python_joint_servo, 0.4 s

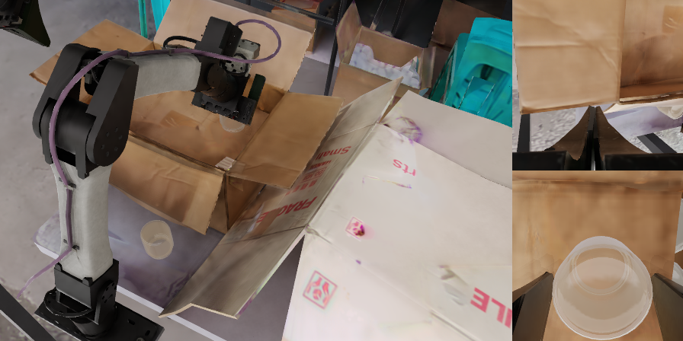R joints 0 111 79 -19 0 0, 478 -227 173, 63 0 -78, 0 -100 0, 79. L joints -12 87 87 -53 8 -19, 355 117 326, 55 -26 -79, -2 -95 31, 0. Camera -136 -588 870, 56 27 -78, 45 -89 1
right.servo_j([0.003, 1.930, 1.376, -0.340, 0.002, 0.002])
right.gripper.move(0.079)
left.servo_j([-0.212, 1.521, 1.516, -0.921, 0.147, -0.336])
left.gripper.move(0.000)

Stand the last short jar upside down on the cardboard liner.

right.servo_j([0.017, 1.766, 1.567, -0.683, 0.029, 0.021])
right.gripper.move(0.080)
